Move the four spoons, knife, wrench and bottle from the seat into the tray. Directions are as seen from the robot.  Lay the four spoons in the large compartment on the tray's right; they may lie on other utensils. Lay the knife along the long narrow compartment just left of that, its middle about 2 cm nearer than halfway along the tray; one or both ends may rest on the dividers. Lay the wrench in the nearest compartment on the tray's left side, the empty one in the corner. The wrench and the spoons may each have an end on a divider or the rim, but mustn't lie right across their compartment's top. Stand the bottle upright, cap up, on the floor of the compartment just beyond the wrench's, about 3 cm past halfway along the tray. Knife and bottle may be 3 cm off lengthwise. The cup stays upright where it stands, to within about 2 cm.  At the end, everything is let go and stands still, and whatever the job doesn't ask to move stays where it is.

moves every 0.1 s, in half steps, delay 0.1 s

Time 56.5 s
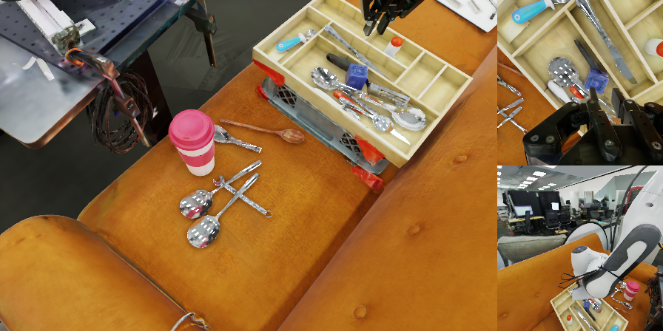C563 R558619386491600504597508521024e483471396

R428488462504466496500
R420488457506462497500
R437490467504470496500
R436488463504470496500
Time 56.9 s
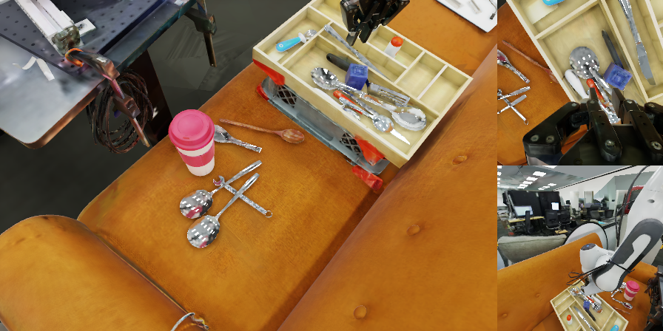C563 R548619379490599504594508534024e480466392

R432488460504468496500
R423488455504464496500
R440488465504470496500
R438488463505470494500
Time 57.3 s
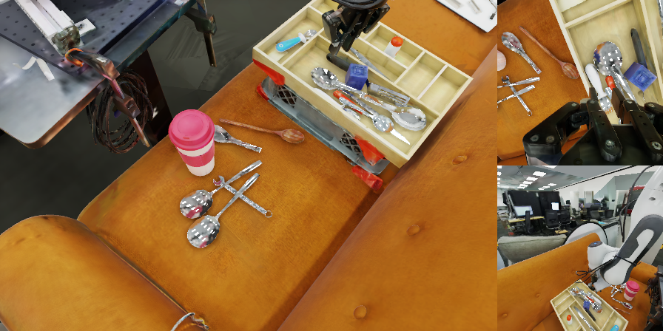C563 R539619373489599504588508547024e477462387

R436488461505466494500
R427488453505462494500
R442490463504470496500
R442500465504468496500
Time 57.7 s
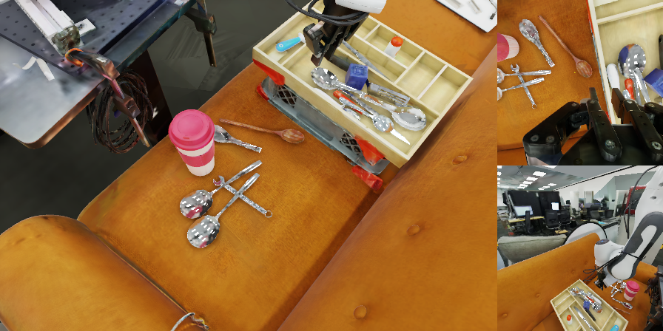C563 R529619366488599505581507559024e474459382

R440512465504462496500
R447516470505462494500
R456542479505462494500
R469562486505460494500
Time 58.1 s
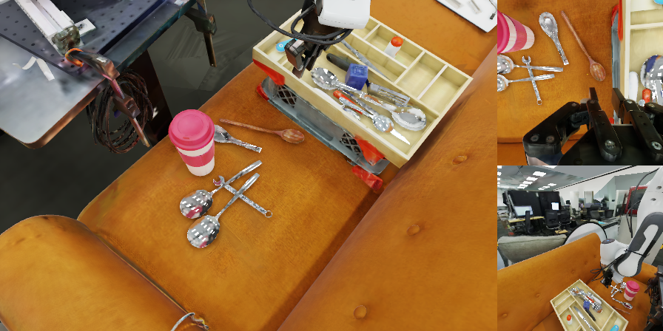C563 R520621361487599505570506571024e473460377

R481578494504462496500
R488596501504462496500
R496606502504462496500
R502614500505460494500
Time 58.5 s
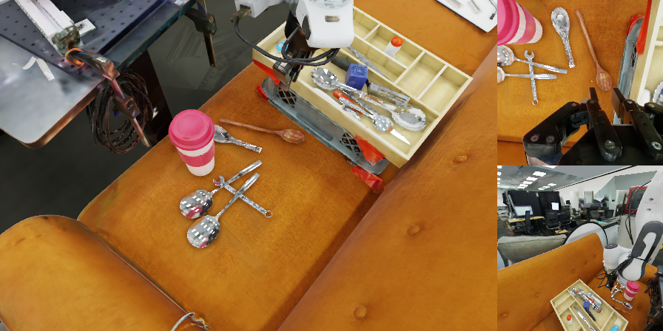C563 R515631361486599504557505582024e476465374

R510590497505470494500
R511592495505470494500
R511596493504468496500
R511604495504464496500
